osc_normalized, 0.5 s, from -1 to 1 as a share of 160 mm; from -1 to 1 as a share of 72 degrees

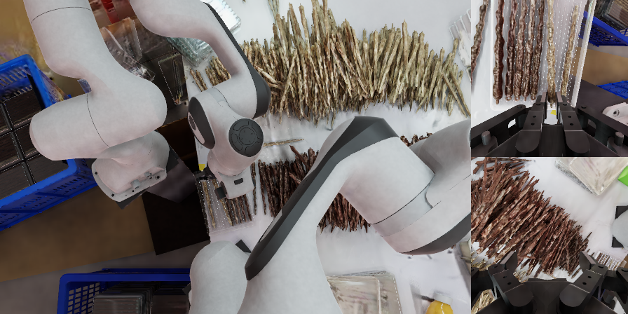R 331 -223 309, -1 -3 -100, -100 0 1, 85. L 111 42 48, -24 9 -97, -92 30 26, 11. Camera 73 -97 994, 12 14 -98, 77 -64 0

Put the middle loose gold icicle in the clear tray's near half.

[0.000, 0.000, 0.000, 0.000, 0.000, 0.000, -1.00, -0.015, 0.010, -0.037, -0.006, 0.007, -0.041, 1.00]
